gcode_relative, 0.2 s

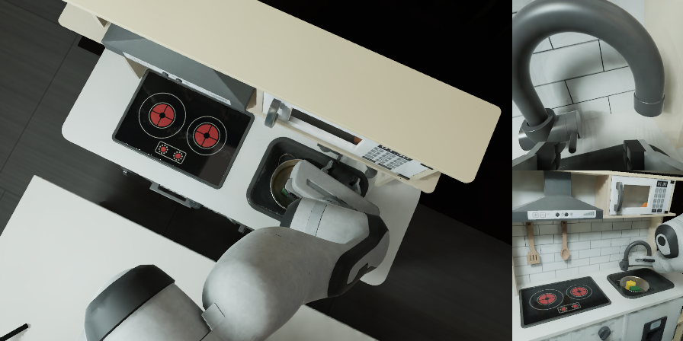R 490 -173 48, 88 -1 -47, -10 -98 -18, 47. Camera 273 -68 1055, 14 6 -99, 43 -90 0

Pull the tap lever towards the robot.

G91 G1 X-34.0 Y-10.1 Z25.4 A0.1 B0.1 C2.7 S46.5
